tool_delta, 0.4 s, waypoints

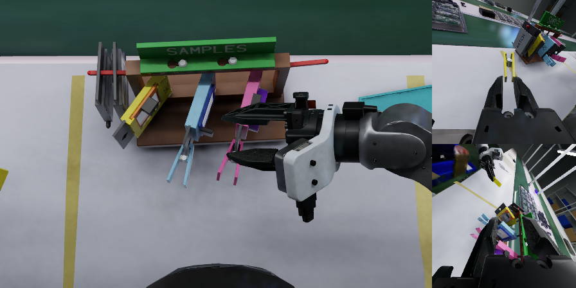R 14 656 154, -94 32 9, -13 -62 77, 39. L -285 760 96, 47 38 80, 88 -30 -37, 16. Camera 847, -1 98 22, 100 1 0

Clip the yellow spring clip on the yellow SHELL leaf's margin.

R500500500500500500501 L504560538493507520484
